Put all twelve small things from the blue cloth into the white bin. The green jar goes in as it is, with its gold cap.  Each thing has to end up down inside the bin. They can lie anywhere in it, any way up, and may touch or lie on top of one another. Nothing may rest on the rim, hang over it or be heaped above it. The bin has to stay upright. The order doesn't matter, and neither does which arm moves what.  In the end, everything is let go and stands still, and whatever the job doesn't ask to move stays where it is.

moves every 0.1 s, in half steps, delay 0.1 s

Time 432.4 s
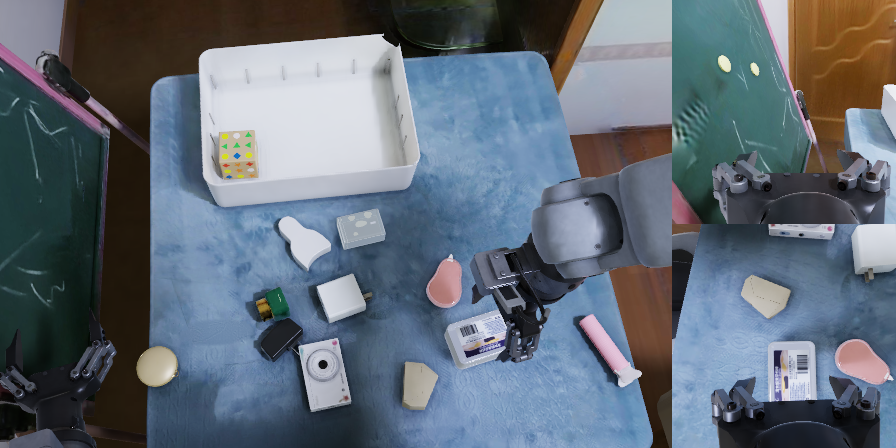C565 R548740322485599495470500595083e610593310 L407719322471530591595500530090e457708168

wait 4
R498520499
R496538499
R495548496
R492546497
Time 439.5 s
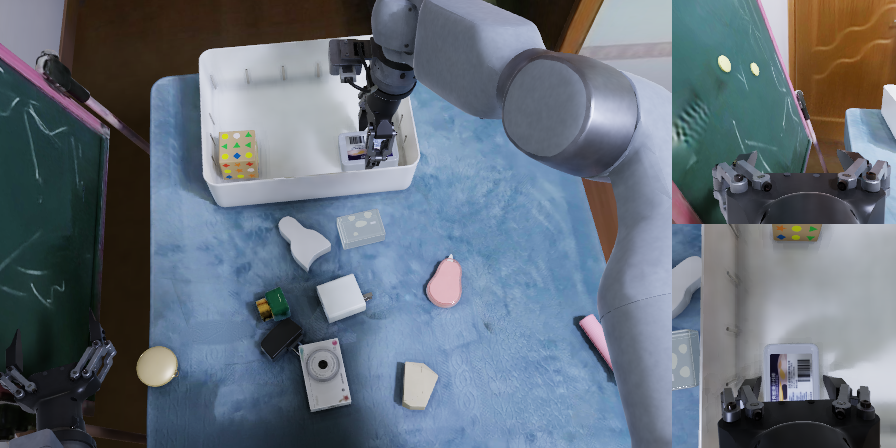C565 R509749400484599499489499599072e554627333 L407719322471530591595500530090e457708168

hold
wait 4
R500476500
R500448500
R498410493505484498500
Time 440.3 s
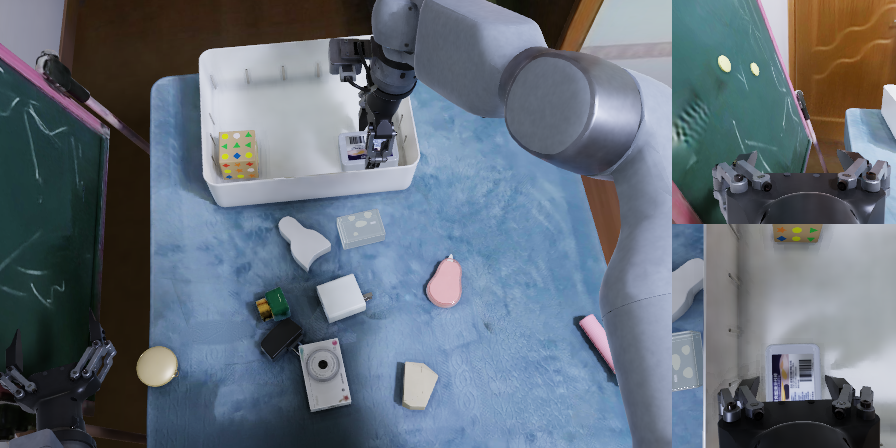C565 R509745399484599499490500599075e555621332 L407719322471530591595500530090e457708168

R502390482508470494500
R495396456509464493500
R493412438510462491500
R491442425507464492500
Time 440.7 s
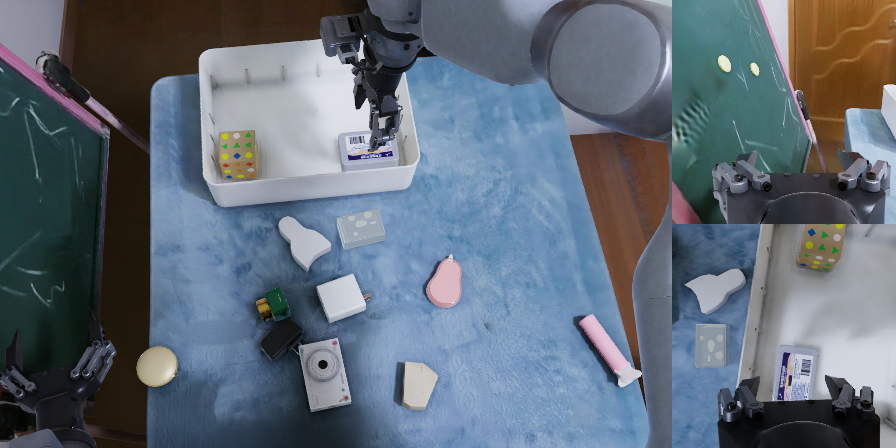C565 R508726395487599502470494595075e559605330 L407719322471530591595500530090e457708168

R494460428506470494500
R499476425506472494500
R495482426506470494500
R494488423506470494500
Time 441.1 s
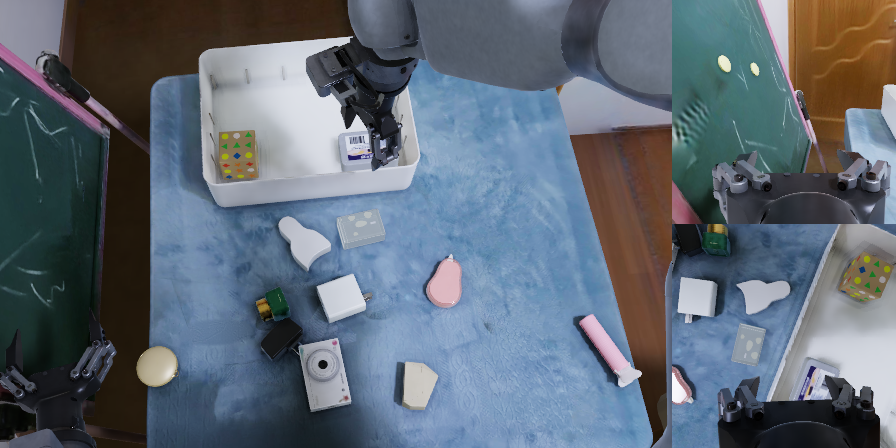C565 R506718381491599505450491586075e562590324 L407719322471530591595500530090e457708168

R494494423507470492500
R494496421507470492500
R494496423507470492500
R495496424507470492500
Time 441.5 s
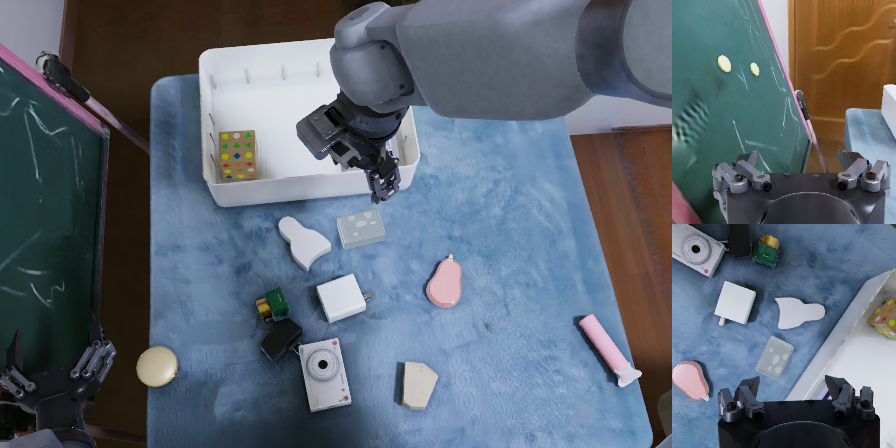C565 R504717364494599510430489571075e561581319 L407719322471530591595500530090e457708168

R495496424507468492500
R495496424506468494500e502474482
R493494425506468494500e502478484
R489494424506470494500
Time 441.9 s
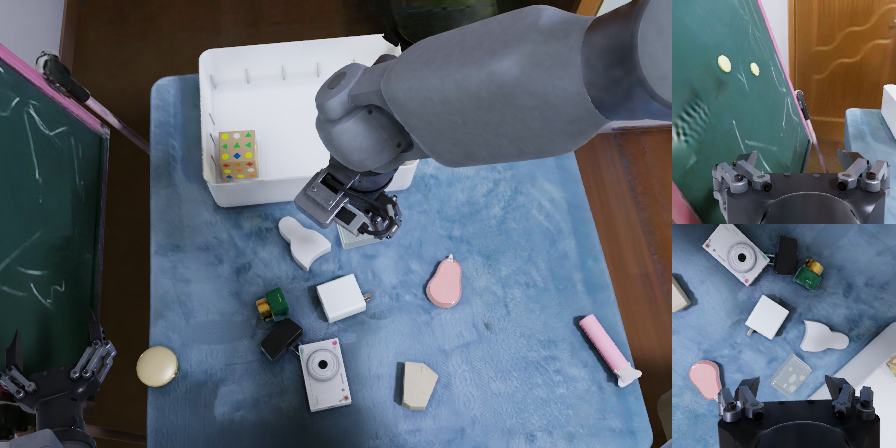C565 R503716352496599513417489555075e560576315 L407719322471530591595500530090e457708168

R489494424508470494500
R491494425508468494500
R494496423509468493500e494486487
R491496425509470493505e494492494
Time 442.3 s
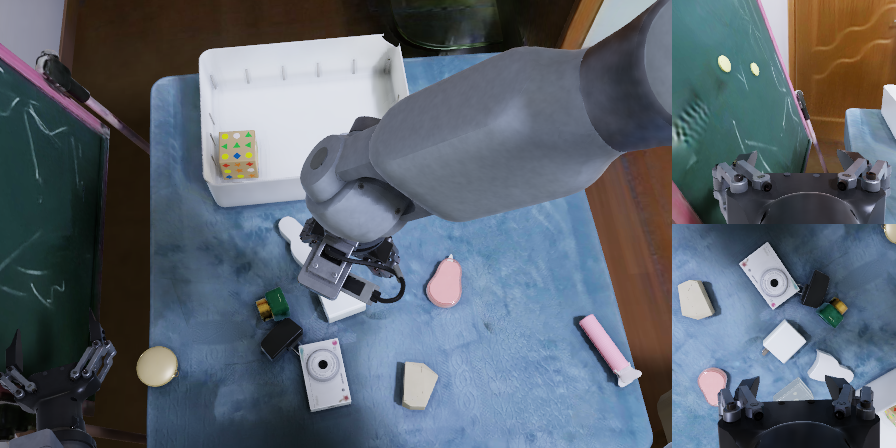C565 R501715337496598519407490536075e558571311 L407719322471530591595500530090e457708168

R490496420506470496505
R491500425506470494505
R490502426506470494500
R490512428506470494500e472512507
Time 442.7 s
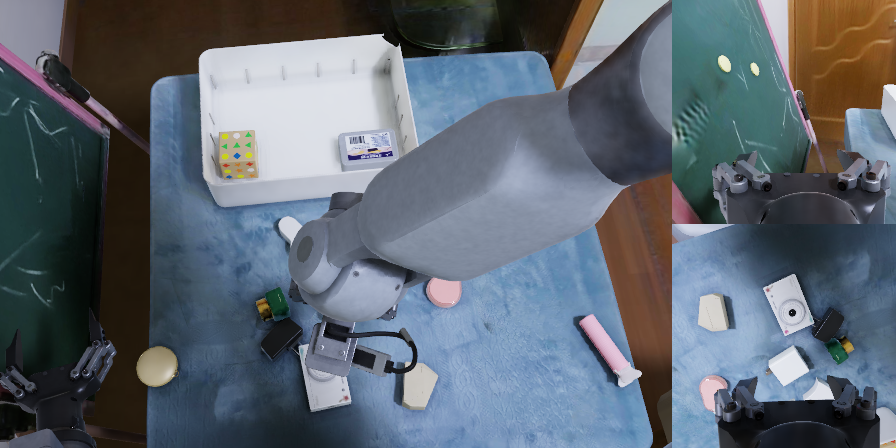C565 R499715322496597523402492516080e554570310 L407719322471530591595500530090e457708168

R491518431508472494500e471524515
R490540433506474496500
R489552443505472493500
R493564466505474493500
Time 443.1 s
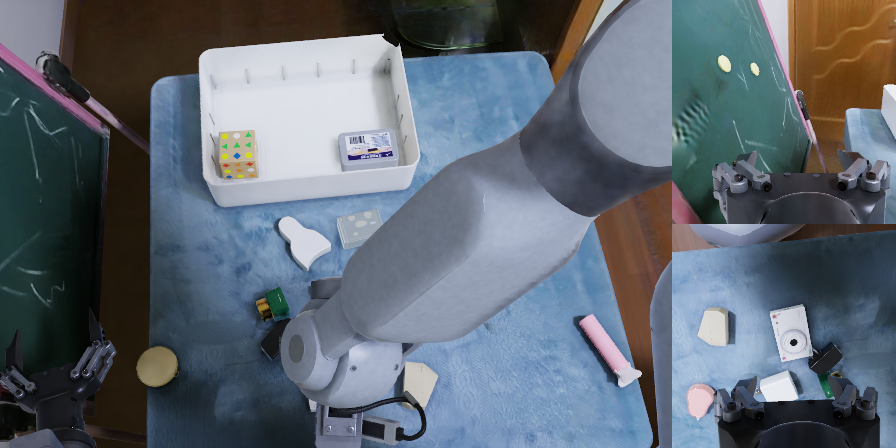C565 R496720310495596527400495496080e546574311 L407719322471530591595500530090e457708168

R492564487506476496500e454566532
R501544498504486495500e488560538
R501536498501494498500
R494534506502494501500
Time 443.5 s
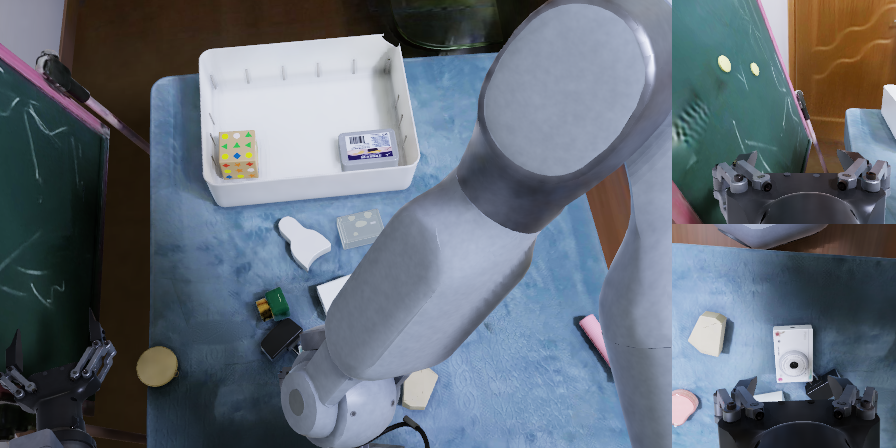C565 R494731307493595529402499481080e537584317 L407719322471530591595500530090e457708168

R502526507
R501522509e515542529
R499522510e524550534
R499524504
